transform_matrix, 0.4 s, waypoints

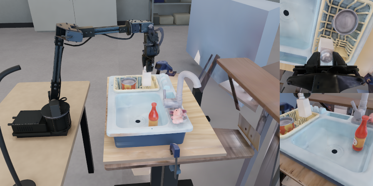R 345 110 171, 0 1 -100, -28 96 1, 24. Camera 256 -690 530, 6 86 -51, 100 -7 0
matrix: -0.960 -0.278 0.004 0.345 -0.278 0.960 0.007 0.110 -0.006 0.006 -1.000 0.171; gripper: 0.024

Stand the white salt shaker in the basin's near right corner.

matrix: -0.960 -0.280 0.024 0.327 -0.280 0.960 0.013 0.079 -0.027 0.006 -1.000 0.186; gripper: 0.000
